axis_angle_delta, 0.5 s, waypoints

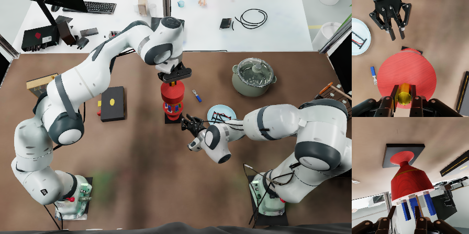R 351 -87 170, 79 46 -41, -38 88 27, 32. L 442 -19 374, -1 0 -100, -30 95 0, 23. Camera -150 -28 1208, 44 -1 -90, -1 -100 0

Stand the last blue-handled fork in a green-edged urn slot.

right position: 2.8 -2.6 -1.4; rotation: 0.64 0.61 -0.47 40.0; gripper: 3.1
left position: 0.0 0.0 0.0; rotation: 0.53 -0.44 0.72 0.4; gripper: 0.0
